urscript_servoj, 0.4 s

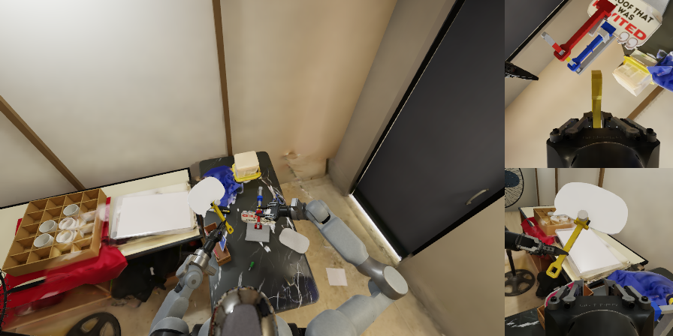R joints -3 35 -30 99 52 -26 -44, 530 -48 425, 28 85 -44, 96 -26 11, 33. L joints 84 -60 -22 -130 108 -11 17, 502 116 372, 91 -41 -7, 25 67 -70, 14. Camera -47 -12 1398, 66 -1 -75, -1 -100 1
servoj([-0.0480, 0.6085, -0.5239, 1.7309, 0.9156, -0.4613, -0.7689]) # right
rq_move(172) # right
servoj([1.4740, -1.0531, -0.3863, -2.2719, 1.8815, -0.1954, 0.3004]) # left
rq_move(220) # left

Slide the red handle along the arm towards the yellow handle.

servoj([0.0247, 0.6148, -0.6150, 1.5732, 0.8521, -0.3925, -0.9472]) # right
rq_move(176) # right
servoj([1.4293, -1.0693, -0.4721, -2.3316, 1.5904, -0.3339, 0.4972]) # left
rq_move(255) # left
